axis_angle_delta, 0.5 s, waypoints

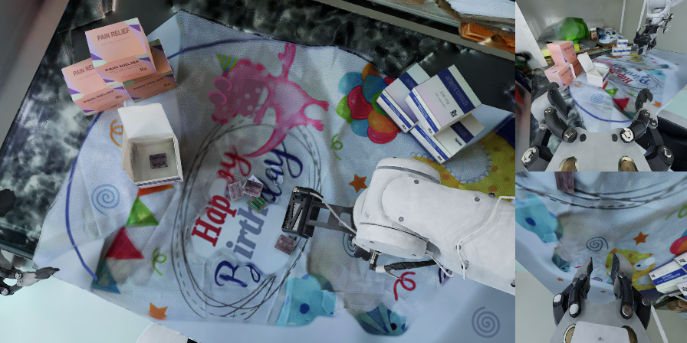R 308 -165 59, 0 0 -100, 98 -21 -1, 34. L 270 316 124, 62 -78 6, -78 -62 0, 120. Camera 217 -8 921, 20 1 -98, 7 -100 0

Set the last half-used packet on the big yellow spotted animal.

right position: -2.7 11.3 -1.1; rotation: -0.02 0.00 -1.00 11.1; gripper: 3.4
left position: 0.0 0.0 0.0
